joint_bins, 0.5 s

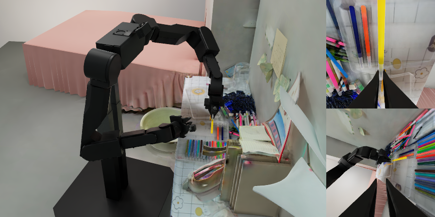R joints 6 15 20 -110 -80 1 46, 431 -12 166, 40 91 -13, 31 -27 -91, 19. L joints 66 -43 -103 89 58 -24 -56, 505 206 58, 1 -6 -100, -98 -18 1, 8. Torso joints 60. Base. Camera 716 -1203 1067, -27 78 -56, 94 33 0

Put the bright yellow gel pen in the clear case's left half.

128 128 128 128 128 128 128 48 123 131 127 122 123 128 133 0 128 128 128 128
